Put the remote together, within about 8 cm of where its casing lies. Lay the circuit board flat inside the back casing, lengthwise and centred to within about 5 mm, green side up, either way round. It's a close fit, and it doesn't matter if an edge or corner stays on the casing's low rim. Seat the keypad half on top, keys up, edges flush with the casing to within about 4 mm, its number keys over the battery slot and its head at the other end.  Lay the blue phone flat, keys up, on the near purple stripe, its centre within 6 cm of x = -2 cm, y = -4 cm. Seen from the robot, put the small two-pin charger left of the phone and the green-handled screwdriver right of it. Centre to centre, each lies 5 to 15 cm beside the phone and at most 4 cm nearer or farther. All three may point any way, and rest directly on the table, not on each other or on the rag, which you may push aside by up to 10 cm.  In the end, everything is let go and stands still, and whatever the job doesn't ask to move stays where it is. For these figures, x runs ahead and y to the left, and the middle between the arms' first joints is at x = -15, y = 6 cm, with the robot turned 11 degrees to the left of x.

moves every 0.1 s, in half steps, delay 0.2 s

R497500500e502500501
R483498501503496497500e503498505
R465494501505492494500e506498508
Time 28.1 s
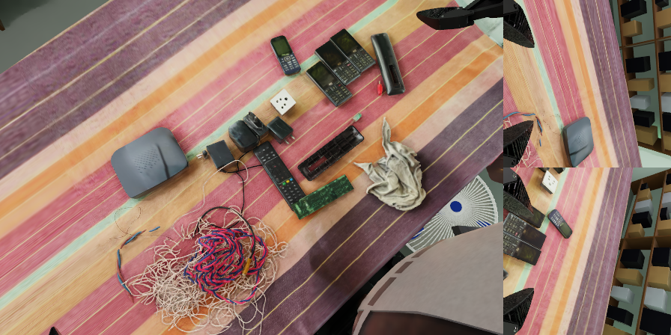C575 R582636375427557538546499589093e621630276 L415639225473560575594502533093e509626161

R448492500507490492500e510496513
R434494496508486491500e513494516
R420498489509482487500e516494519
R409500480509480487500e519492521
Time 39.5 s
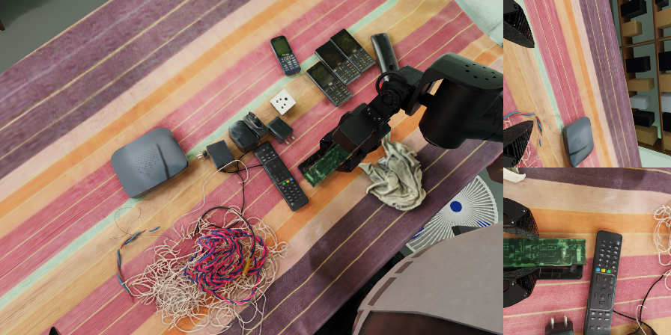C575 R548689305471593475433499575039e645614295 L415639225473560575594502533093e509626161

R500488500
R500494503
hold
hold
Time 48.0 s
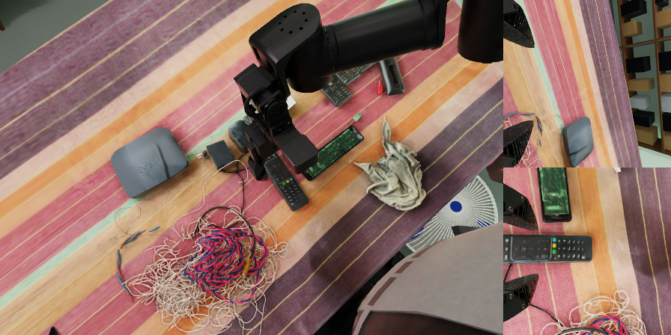C575 R518683297518594471416499446060e582593328 L415639225473560575594502533093e509626161

R506514502
R504510501
R503512500
R501512498
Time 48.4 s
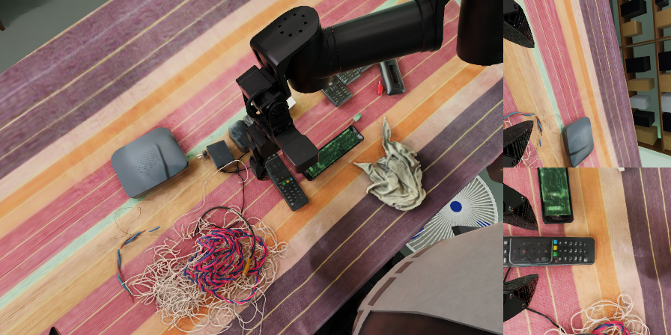C575 R518686298518594471416499446060e582594328 L415639225473560575594502533093e509626161

R504512498
R503512500
R503512500
R501512498
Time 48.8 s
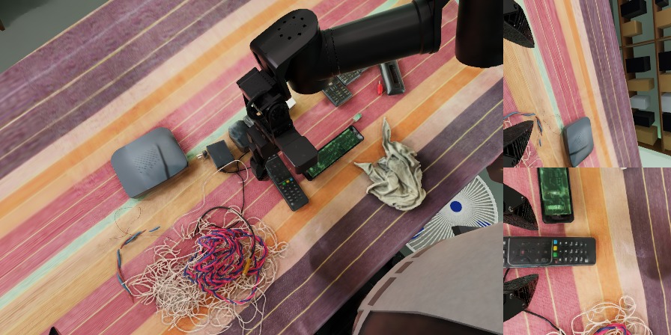C575 R519688298518594471416499446060e582595327 L415639225473560575594502533093e509626161

R501512498
R503510500
R503510500
R503512500
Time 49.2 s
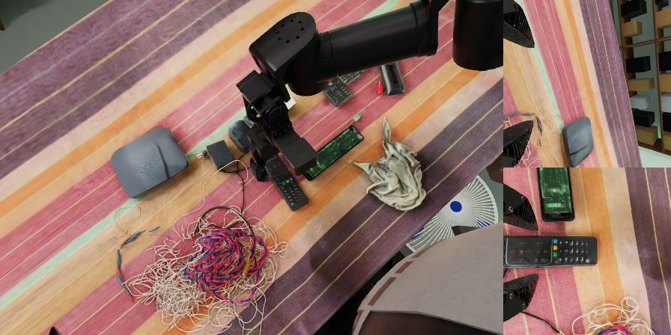C575 R518690298518594471416499446060e581595327 L415639225473560575594502533093e509626161

R501512498
R503510500
R501506498
R503504500
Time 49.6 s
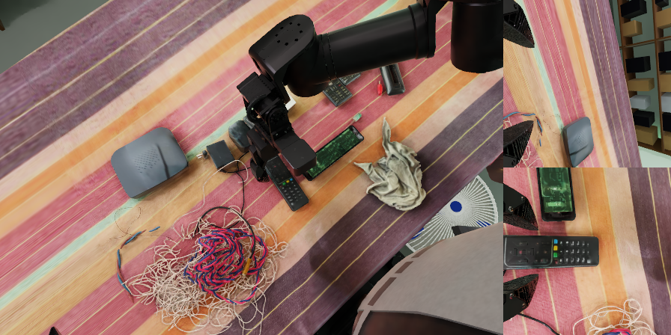C575 R518691298518594471416499446060e580596326 L415639225473560575594502533093e509626161

R501504498
R503504500
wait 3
R503502500500498500474
R501500498500498500474
R500500500500500500480
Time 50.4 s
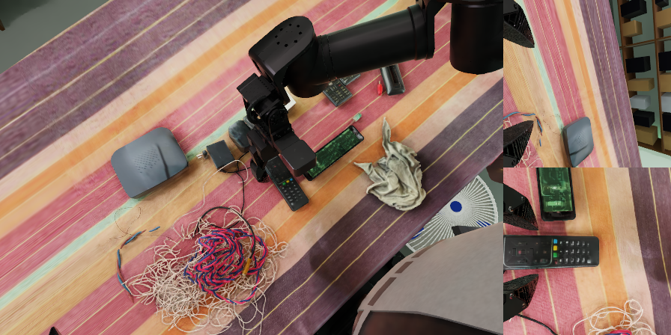C575 R519692298518594471416499446058e580596326 L415639225473560575594502533093e509626161

R500500500500500500489
R500500500500500500489
R500500500500500500489
R500488500
R500476500
R497468503
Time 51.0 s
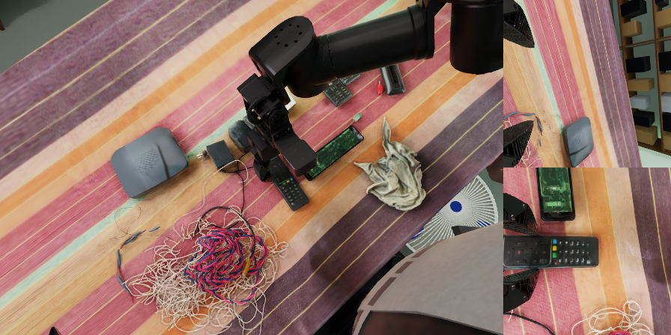C575 R519692298518594471416500445047e580596326 L415639225473560575594502533093e509626161

R495466503
R496468502
R496468502
R497466503
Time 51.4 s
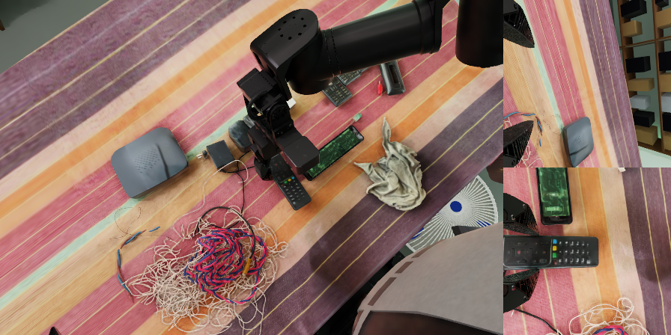C575 R519687298519594471416500445047e582594328 L415639225473560575594502533093e509626161

R497470503
R496484502
R497494500
R499496502
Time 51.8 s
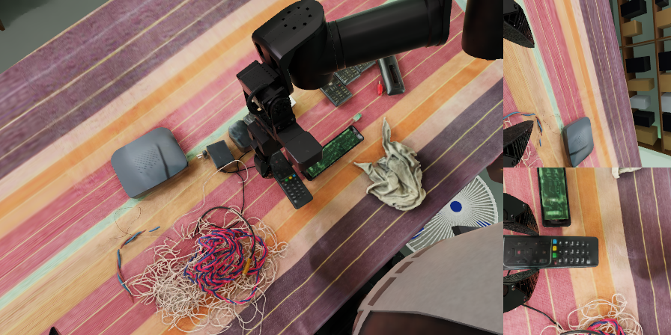C575 R519681298519594471417500445047e583593329 L415639225473560575594502533093e509626161

R499496502
R499496502
R499496502
R499496502
R499496502
R499496502
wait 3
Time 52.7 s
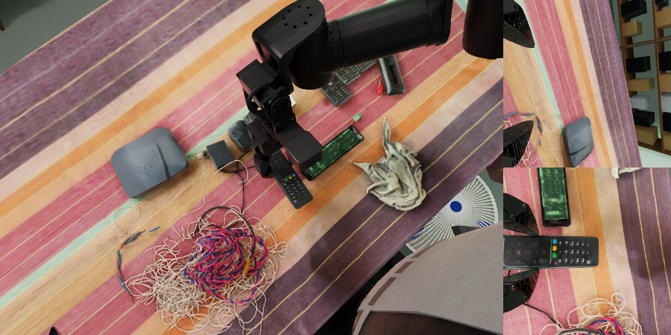C575 R519681298518594471416499445047e584592330 L415639225473560575594502533093e509626161

R498498499497502500490e500498503
R497494492494508500490e506490508
R498492487492518503490e514478517
R497488482488526505490e526466525
R502484483485532505490e531458529
R504484490485540503490e538450530
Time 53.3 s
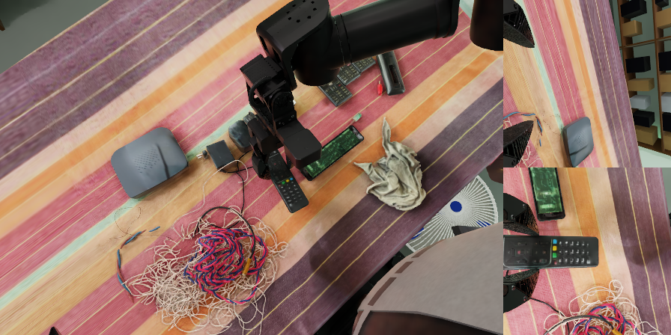C575 R517679295513592464411494454047e586589332 L415639225473560575594502533093e509626161

R508488499484550500490e545444531
R514494512487558500490e553440527
R526500528491562498490e561440524
R540508542494566495490e565440519
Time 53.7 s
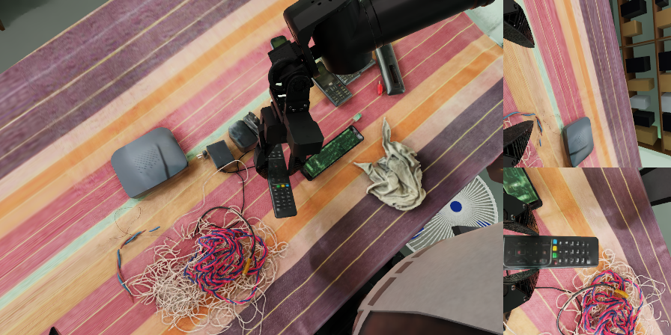C575 R516675293495587451401488489047e594579338 L415639225473560575594502533093e509626161

R554516554498568490490e566444512
R567522560503566487490e566450506
R578524557506562487490e564456502
R589524547506556484490e561464497
